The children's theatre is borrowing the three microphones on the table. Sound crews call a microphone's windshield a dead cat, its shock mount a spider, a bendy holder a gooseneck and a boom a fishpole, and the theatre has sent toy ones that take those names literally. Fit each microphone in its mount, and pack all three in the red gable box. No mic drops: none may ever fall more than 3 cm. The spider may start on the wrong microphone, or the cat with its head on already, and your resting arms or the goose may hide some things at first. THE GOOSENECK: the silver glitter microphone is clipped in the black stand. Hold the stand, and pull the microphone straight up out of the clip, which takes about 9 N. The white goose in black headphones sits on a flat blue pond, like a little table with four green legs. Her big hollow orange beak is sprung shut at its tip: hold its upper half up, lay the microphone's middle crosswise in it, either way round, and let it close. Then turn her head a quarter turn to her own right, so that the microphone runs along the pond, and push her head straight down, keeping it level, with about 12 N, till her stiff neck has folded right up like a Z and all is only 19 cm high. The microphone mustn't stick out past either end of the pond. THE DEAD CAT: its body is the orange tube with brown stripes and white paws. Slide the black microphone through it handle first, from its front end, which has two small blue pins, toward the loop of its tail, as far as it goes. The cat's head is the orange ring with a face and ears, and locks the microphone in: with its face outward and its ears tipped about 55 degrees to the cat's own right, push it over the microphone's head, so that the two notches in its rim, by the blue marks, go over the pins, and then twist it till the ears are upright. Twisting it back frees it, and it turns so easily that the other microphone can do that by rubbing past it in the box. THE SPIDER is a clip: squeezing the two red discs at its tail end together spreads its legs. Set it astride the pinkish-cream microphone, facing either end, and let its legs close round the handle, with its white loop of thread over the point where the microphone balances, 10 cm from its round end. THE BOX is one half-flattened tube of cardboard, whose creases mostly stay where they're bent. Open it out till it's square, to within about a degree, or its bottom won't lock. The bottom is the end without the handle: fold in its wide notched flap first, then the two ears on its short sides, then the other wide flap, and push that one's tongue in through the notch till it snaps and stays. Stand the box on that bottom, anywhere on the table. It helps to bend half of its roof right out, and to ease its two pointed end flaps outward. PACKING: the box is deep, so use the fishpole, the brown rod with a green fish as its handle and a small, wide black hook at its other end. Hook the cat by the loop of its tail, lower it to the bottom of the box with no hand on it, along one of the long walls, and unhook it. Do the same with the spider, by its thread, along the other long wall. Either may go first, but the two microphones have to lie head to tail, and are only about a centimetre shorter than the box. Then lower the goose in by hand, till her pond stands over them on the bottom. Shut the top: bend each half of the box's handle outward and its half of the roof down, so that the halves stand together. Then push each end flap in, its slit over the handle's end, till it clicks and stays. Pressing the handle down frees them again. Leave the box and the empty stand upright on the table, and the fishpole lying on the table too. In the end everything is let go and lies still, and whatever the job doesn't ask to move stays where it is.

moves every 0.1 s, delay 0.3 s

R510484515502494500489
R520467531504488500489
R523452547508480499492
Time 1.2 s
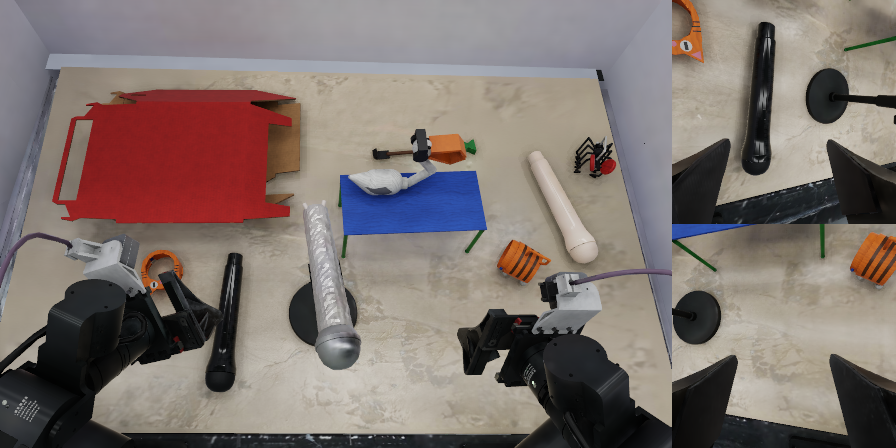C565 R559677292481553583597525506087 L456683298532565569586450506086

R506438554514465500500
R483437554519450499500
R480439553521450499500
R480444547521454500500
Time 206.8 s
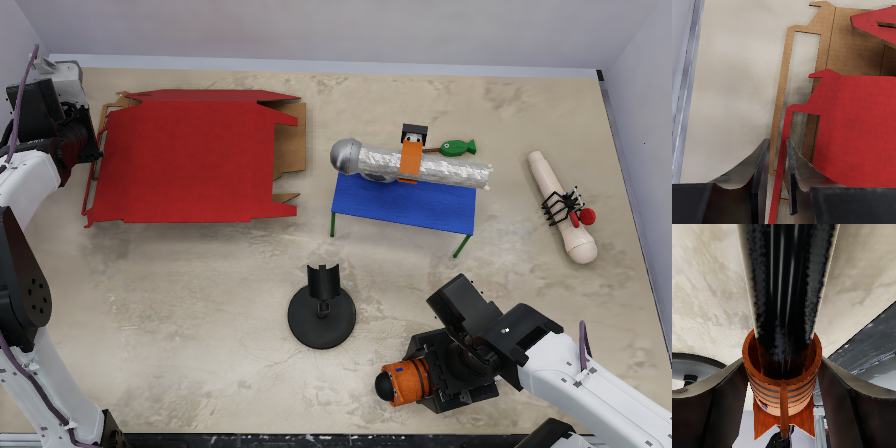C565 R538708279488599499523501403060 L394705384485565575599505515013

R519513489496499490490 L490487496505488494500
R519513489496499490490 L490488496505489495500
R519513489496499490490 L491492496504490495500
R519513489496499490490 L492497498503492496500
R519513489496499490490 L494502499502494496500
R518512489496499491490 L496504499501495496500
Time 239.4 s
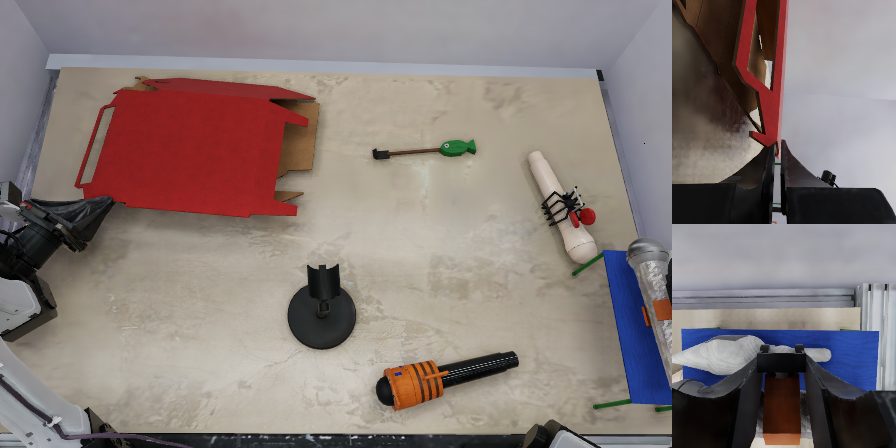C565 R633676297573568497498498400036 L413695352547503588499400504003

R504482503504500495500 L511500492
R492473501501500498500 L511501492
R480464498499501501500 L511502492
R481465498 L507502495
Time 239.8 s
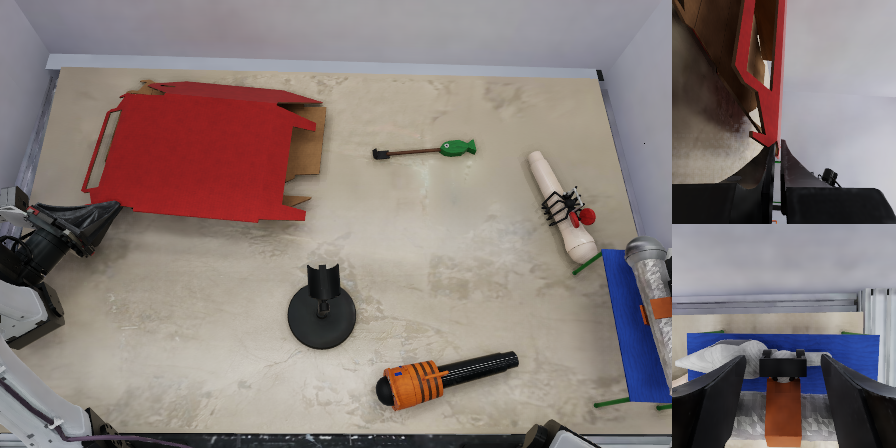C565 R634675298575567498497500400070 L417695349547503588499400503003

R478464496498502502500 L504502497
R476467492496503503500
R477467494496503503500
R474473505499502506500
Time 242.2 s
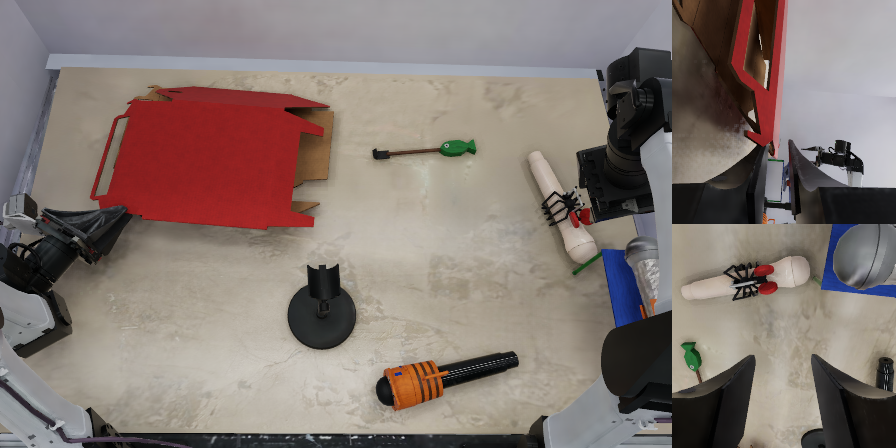C565 R599667338546588509506508400053 L420695347547503588498400505016

R471505535508498513500 L498501501
R468506540508498514500 L498501501
R473503531507499512500 L498501501
R473505531506498512500 L498501502
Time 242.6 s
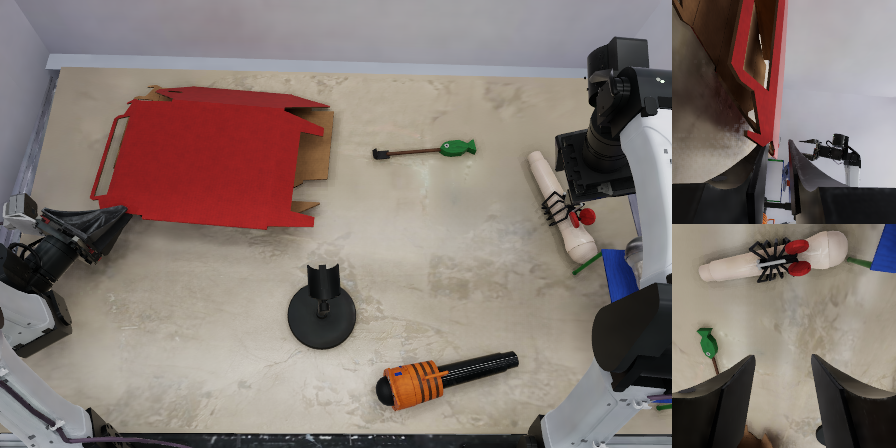C565 R594672347539591514507512401053 L420695347547504588498400505016

R472505531507498512500 L498502501
R470506537508498513500 L498501501
R473504530507498511500 L498501502
R473506530506498512500 L498501502
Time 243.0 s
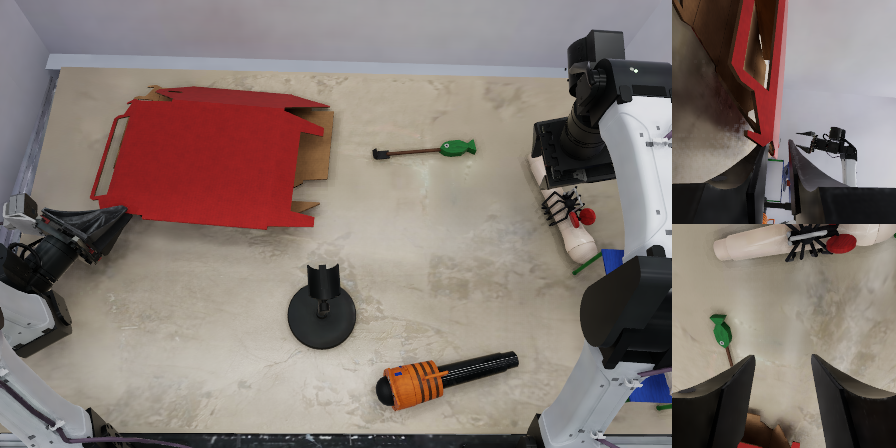C565 R588677357531594517507516402053 L420695347547504588498400505016

R472505531507498512500 L498501502
R470507537508498513500 L498501502
R474504529506498511500 L498501502
R472507529506498512500 L498500502
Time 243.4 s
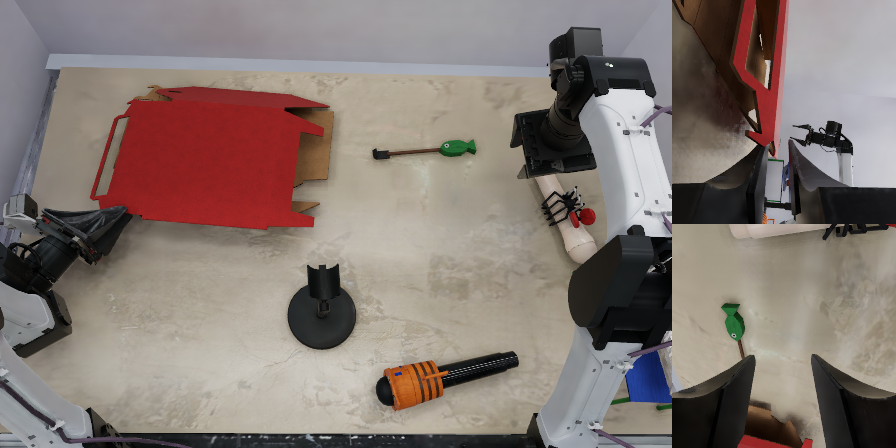C565 R582683365524595520508519402053 L420695347547504588498400505016

R473506530506498512500 L498500502
R472506533507498513500 L498499502
R474504529507498511500 L498499502
R478506522505498510500 L498498502
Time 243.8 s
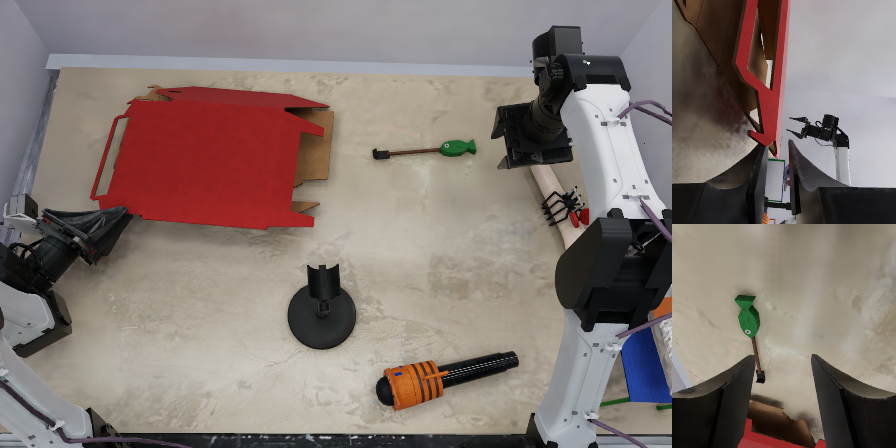C565 R577689373516596523508522403053 L420696347547504588499400506016

R481503517504498509500 L498498502
R484501516504499508500 L498498502
R486500515504499507500 L498498502
R487498512504499507500 L498498502
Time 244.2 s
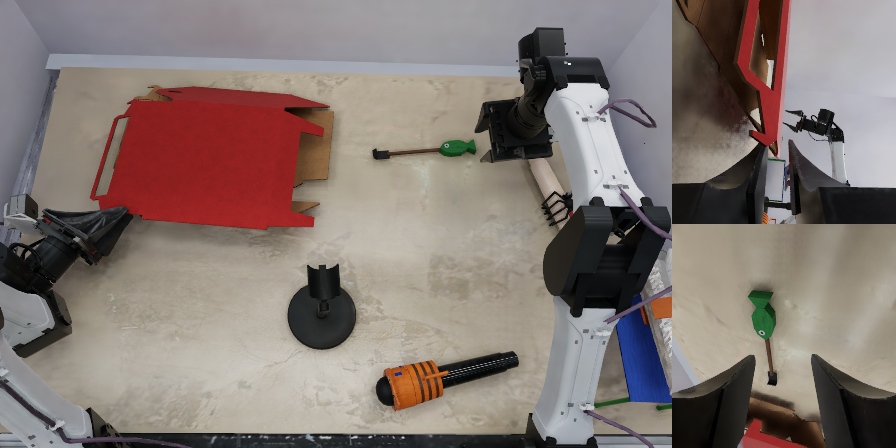C565 R572696380510596525508525403053 L420696347547505588499400506016

R487495512504499506500 L498498501
R487494512504499506500
R488495511504499506500
R488496510503499506500
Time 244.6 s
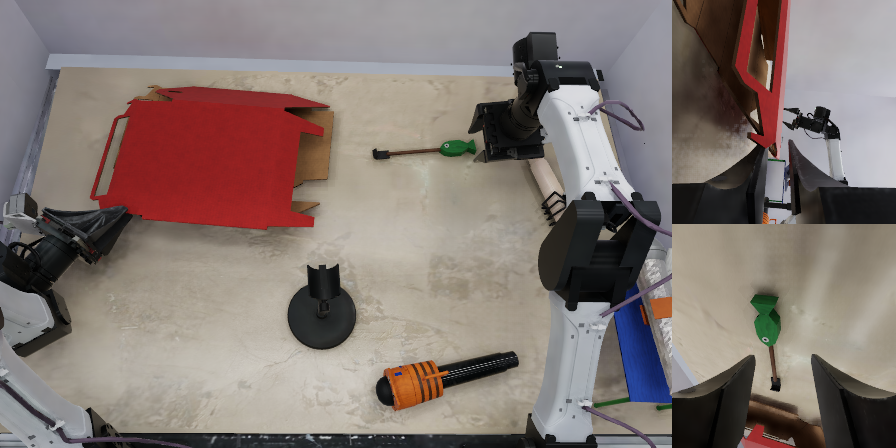C565 R571700382507596525508525403053 L420696347547504588499400505016

R488495508503499506500
R489493507503499505500
R489490506503499505500
R490489505503499505500
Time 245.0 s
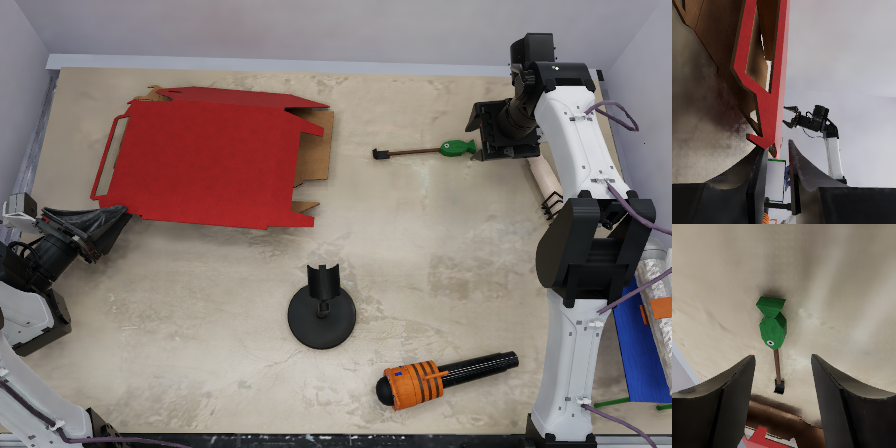C565 R570702384506596526508526404053 L420696347547504588499400505016

R490489504503499505500
R490489504503499505500
R491489504502499504500
R491489503502499504500
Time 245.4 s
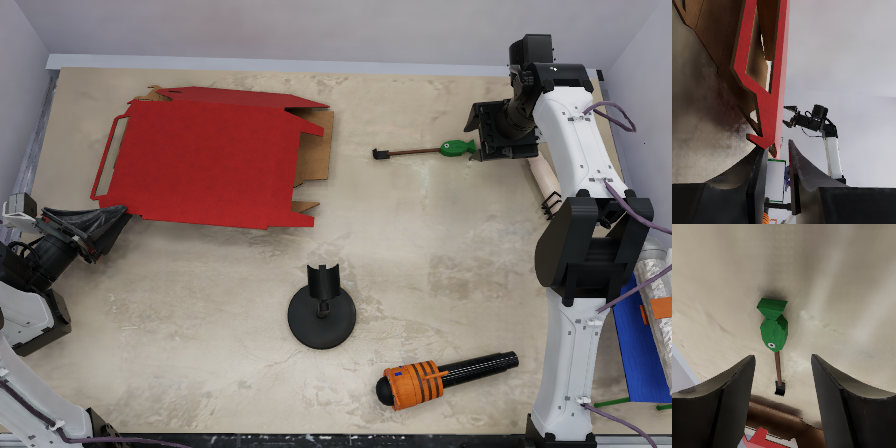C565 R570703385505596527508526404053 L419696347547504588499400505016

R491489502502499504500
R491490501501499504500
R491490501501499504500
R491489501501499504500
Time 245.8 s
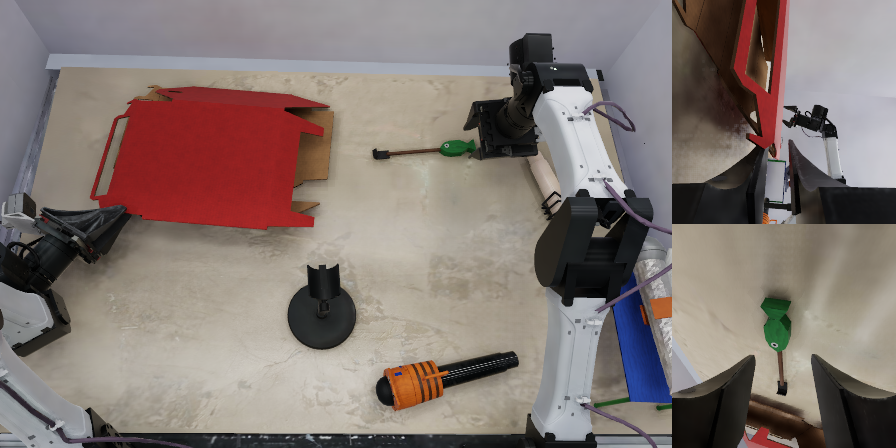C565 R570703385505596528508527404053 L419696347546504589499400505016

R491489501501499504500
R491489501501499504500
R491489501501499504500
R491490500501499504500
R492491500501499504500
R492493499500499504500
R493493499500500503500
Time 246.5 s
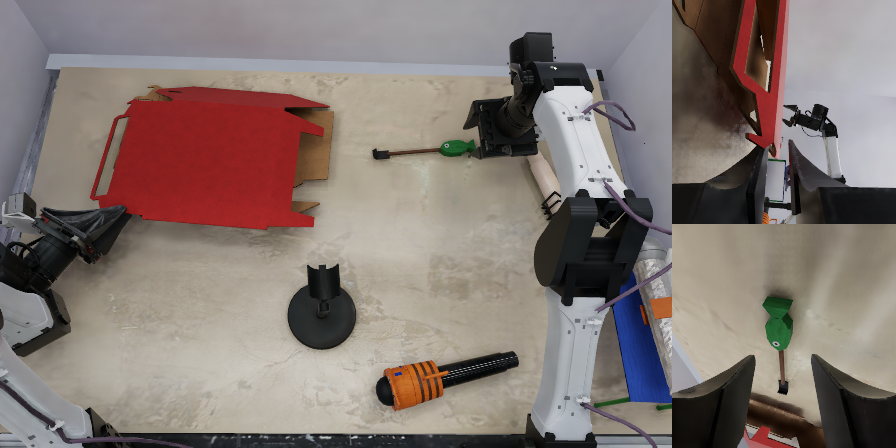C565 R570702386504596528508528404053 L419696347547504588499400505016

R494493499500500503500
R494493499
R494493499
R494493499
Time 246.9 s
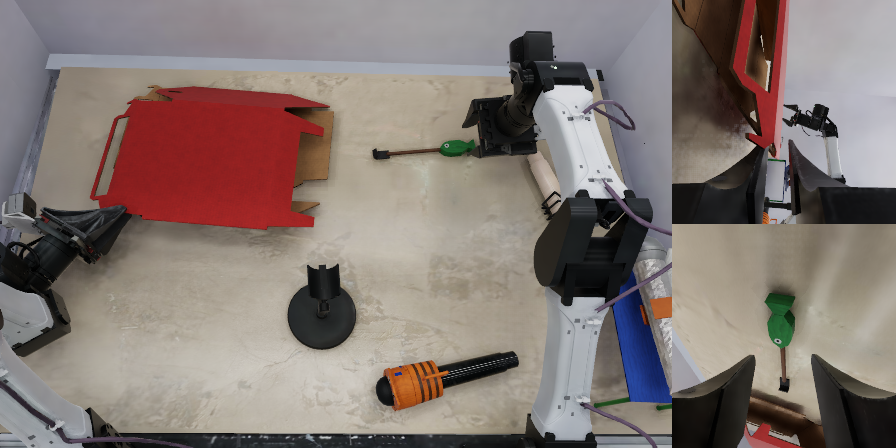C565 R569702386504596529508528404053 L419696347547504588499400505016

R494493499
R495494499
R496496499
R497497499
R498497499
R498497499
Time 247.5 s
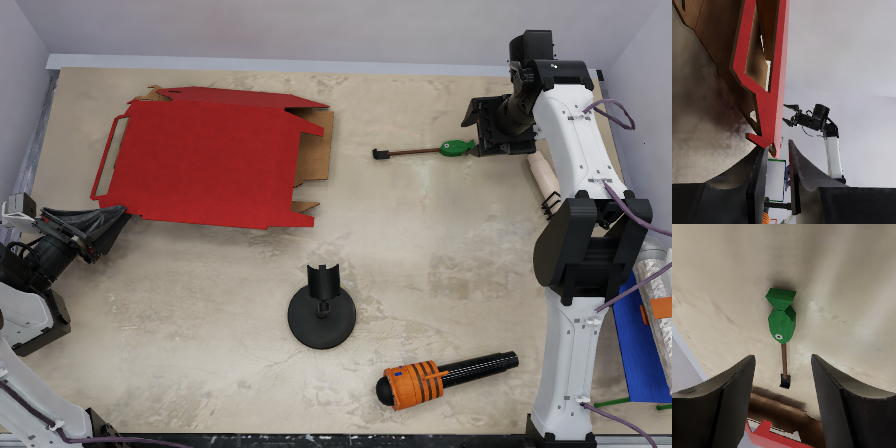C565 R568701386502596529507528404053 L419696347547504588499400505016

R493510503 L496502501500501500500
R488524507500498501500 L491503501500503500500
R486529509 L490504501
R488533509 L492506502499503499500
R492528507 L498509503497503498500
R496521508 L504511508496502497500
R497518508501501500500 L507512513496501497500
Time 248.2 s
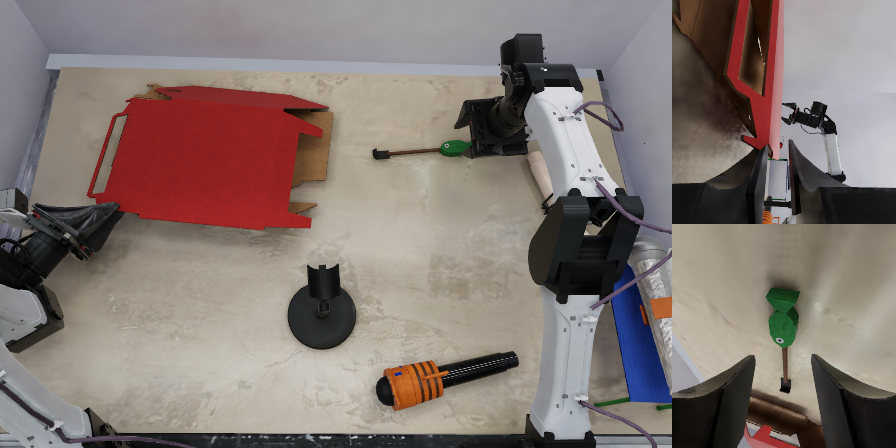C565 R565705387501596528508528404053 L416694348548502588501400502016

R497520507 L510513514495500496500
R496522506 L510514515494499496500
R497514506 L509514515494499495500
R498511505 L505514516494498495500
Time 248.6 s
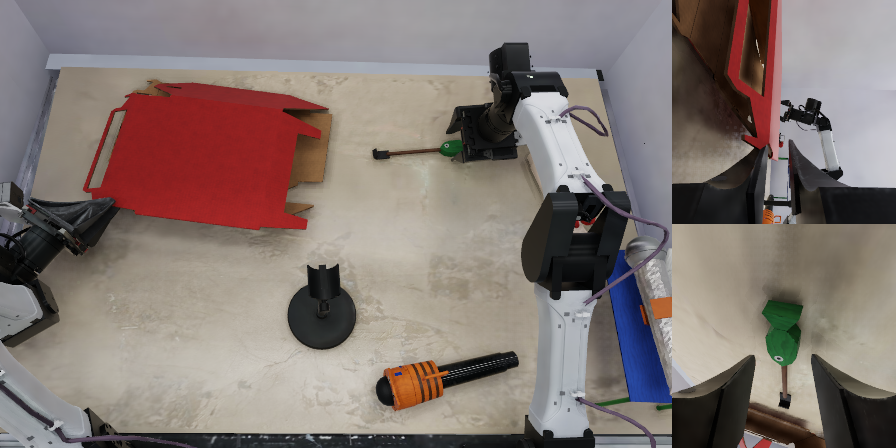C565 R564712389501596528509527404053 L416693350549502587502400501016

R499511504 L503514513494498495500
R499511503 L502514508494497495500
R499511503 L502513505494497495500
R500508503501501500460 L502513504494498495500
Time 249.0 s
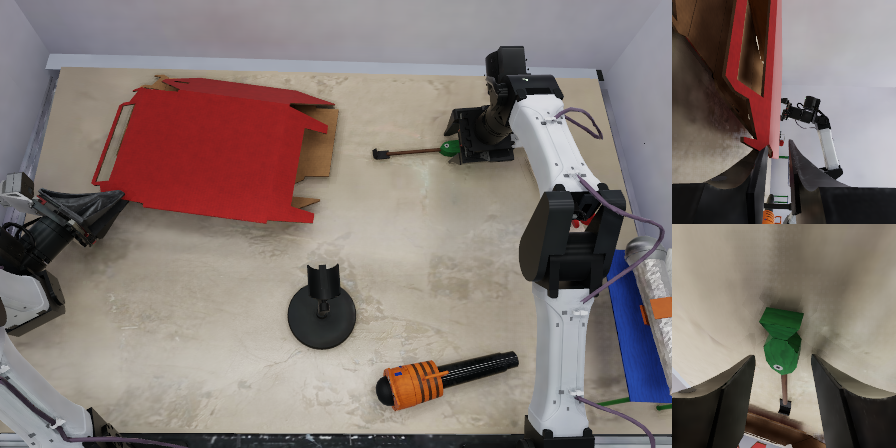C565 R563713389501596528508527404053 L418693353551502586502400501016

R501506503501500500460 L502513503494498495500
R502502502501500500469 L502513503494498495500
R503501501501500500482 L502513503495498495500
R503502501501500500482 L503511501496499496484
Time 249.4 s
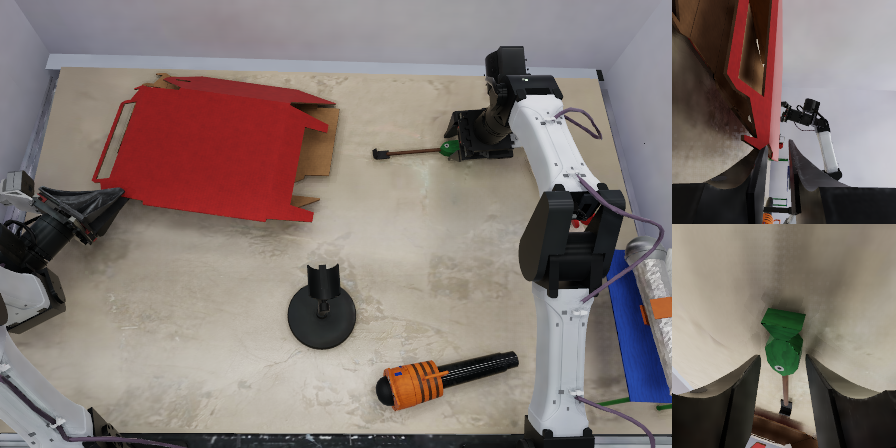C565 R563714390501596528508528404036 L418693354550502587502400502016

R503502501501500500482 L502510498497499498484
R503502501 L502510498497499498491
R503502501 L503510499497499498500
R503502501 L503510499497499498500
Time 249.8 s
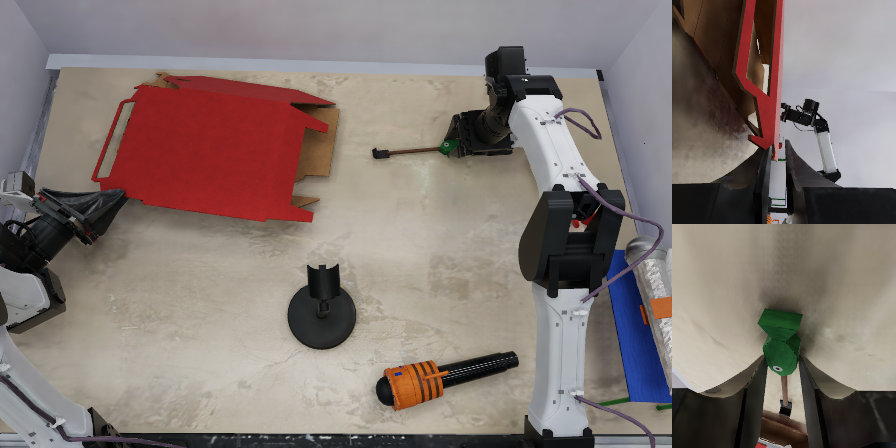C565 R563714390501596528508528404030 L418694354550502587501400502006

R502502501 L503510499497499498500
R502502501 L503510499497499498498
R502502501 L503510499497499498498
R503502501 L503510499497499498498
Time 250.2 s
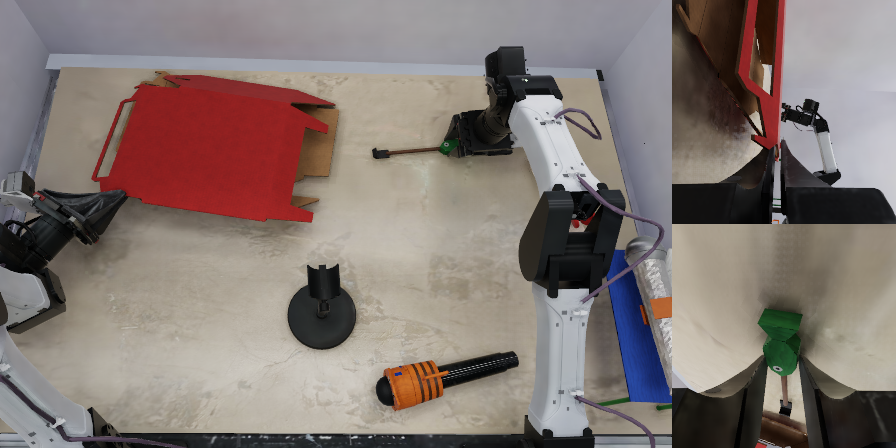C565 R563714390501596528508528404030 L418693354550502587501400502003

R503502501 L503510499497499498498
R503502500 L503509499497499498498
R503502500 L503508498498500498498
R503502500 L501504499
R503502500 L501504499
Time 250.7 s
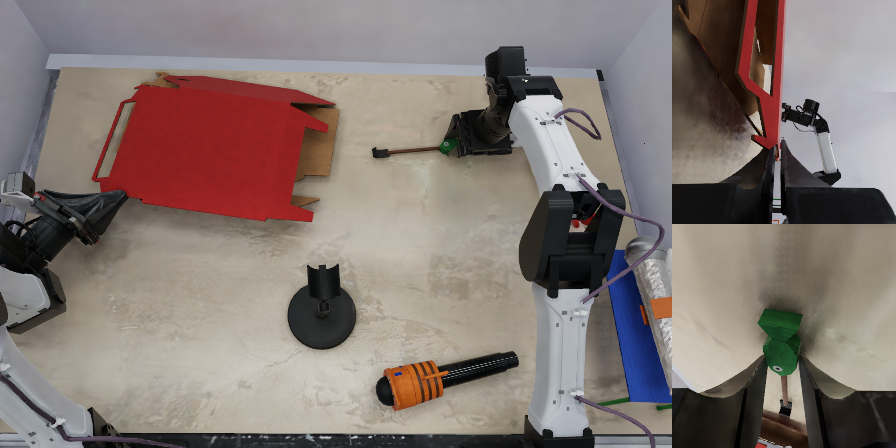C565 R563714390501596529508529405030 L418694354550503587501400503003

R503502500 L501503499
R502502500 L502502499
R502502500 L501502499
R502502499 L502502499
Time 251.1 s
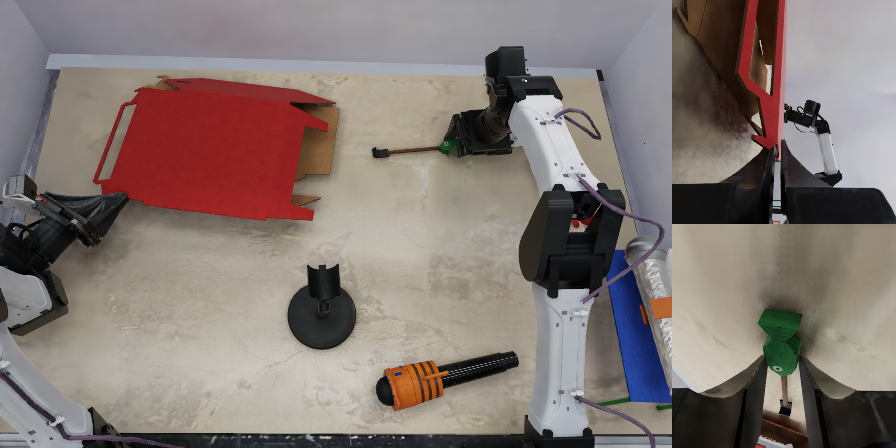C565 R563714390501596529508529405030 L418695354549503587501400503003

R502502500 L501502499
R502502499 L502502500
R502502500 L501502500
R502502500 L502502500
R502502500 L501502499
R502502500 L501502499
R502502499 L501502499
R501502499 L502502500
L502502500
L501502500
R501502499 L501502499
R505488496 L500504498498500498528
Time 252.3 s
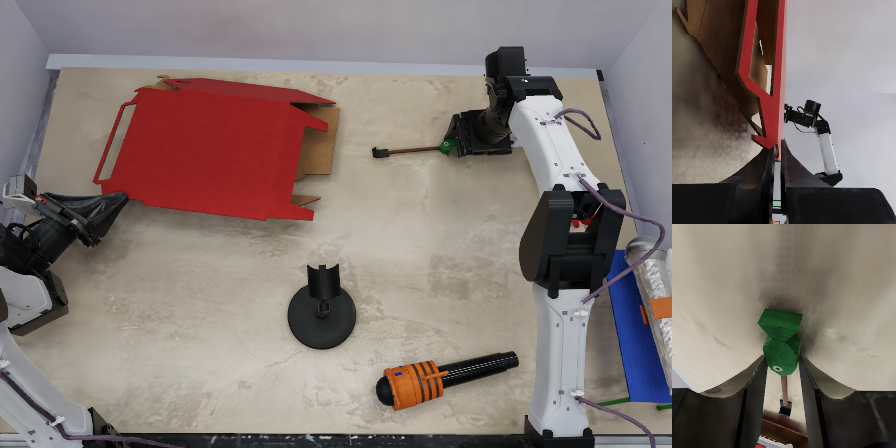C565 R563714390501596529508529405030 L418695354549503587501400503003

R510474493 L499505497499500499528
R510470492500499500490 L498505496499500499524
R512459488 L499504496
R513447486501498501490 L498503496
R514438482502494500490 L497503496
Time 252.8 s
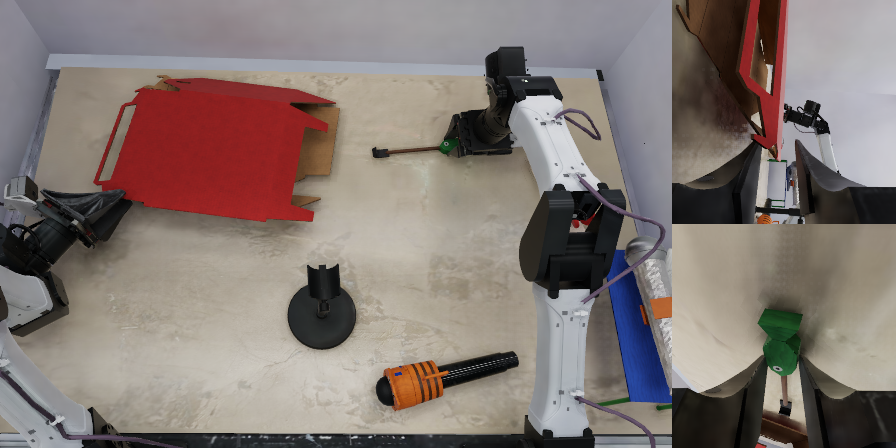C565 R563714390501596529508529405030 L418696354549503587500400504029

R513431480504489500490 L497504495
R512441473502481498490 L497502496
R511456465500476498490 L497501496
R510469461498472497490 L497499497
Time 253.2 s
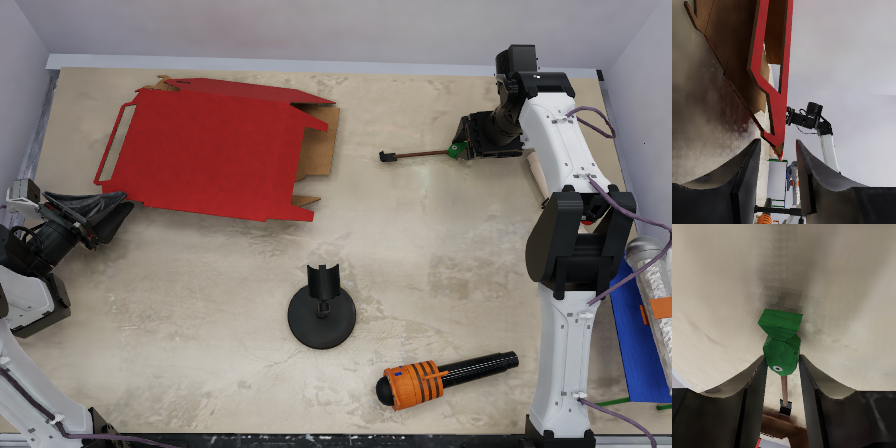C565 R567709386501597525509525404030 L418698353549504587499400504029

R510479459497470496490 L497499497
R510480461498469496490 L497499502
R510478463499468496490 L497499508500500500500
R511476463500468497490 L498500511
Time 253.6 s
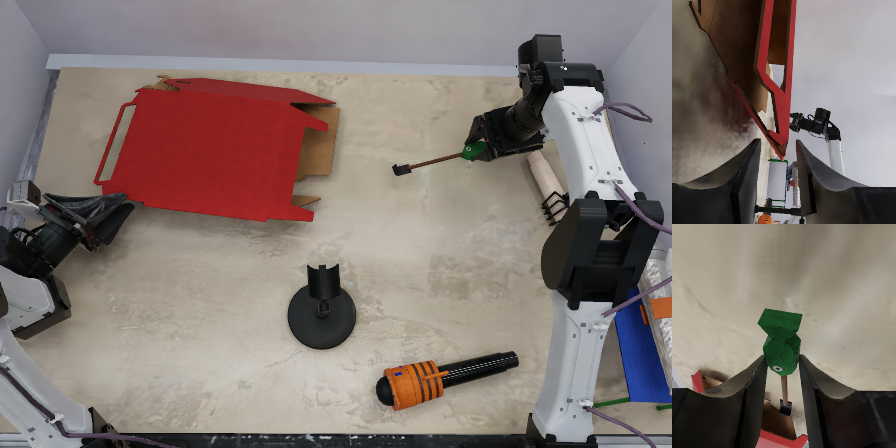C565 R570701378498597524528524407030 L418698353549504587499400505029

R511475464501468497490 L499500515499500499500
R511477464500468497490 L499499515
R511479464500468497490 L499499515
R511481464500468497490 L497499511
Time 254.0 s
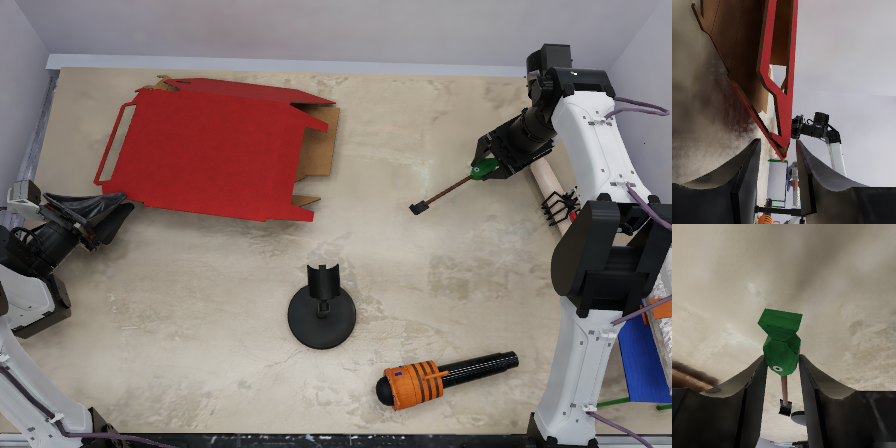C565 R573701368495598519553519417030 L418698354549504587499400505029

R511483462499468497490 L496499509
R513483464500468496490 L496499506
R515484467501468495490 L496499506
R516485469502468494490 L496495506500499500471
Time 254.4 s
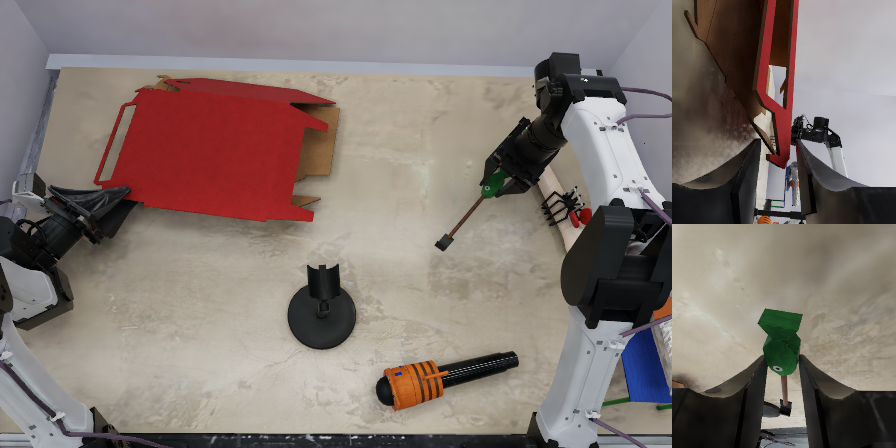C565 R576700359493599515575515435030 L419698356550504586499400505029

R519487473503468493490 L496492506501499500471
R519488475503468493490 L496490505501499501481
R519489476503469493490 L496489505
R518491474503469494490 L496488505
